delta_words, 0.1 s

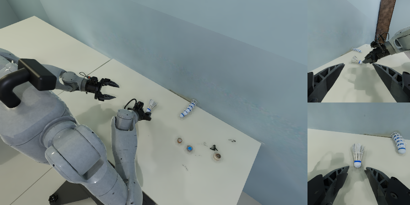R -43 839 565, 38 64 67, 87 0 -49, 47. L -216 735 634, 97 20 -10, -10 0 -99, 79. Camera 883, 1 80 60, 100 -1 0

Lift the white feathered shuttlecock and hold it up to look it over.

R right 11 down 16 away 18 tipaway 0 close 6 L right 0 tipaway 0
